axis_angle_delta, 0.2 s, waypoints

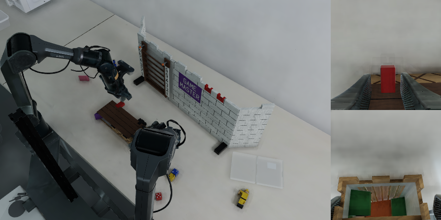R 252 -3 32, -5 70 -71, -100 -5 2, 99. L 311 177 83, 17 2 -99, 4 -100 -1, 34. Camera -108 -512 1010, 43 43 -79, 70 -71 -1

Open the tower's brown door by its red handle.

right position: 0.8 0.1 -0.4; rotation: -0.35 -0.78 -0.51 1.2; gripper: 10.0
left position: 0.0 0.0 0.0; gripper: 3.4
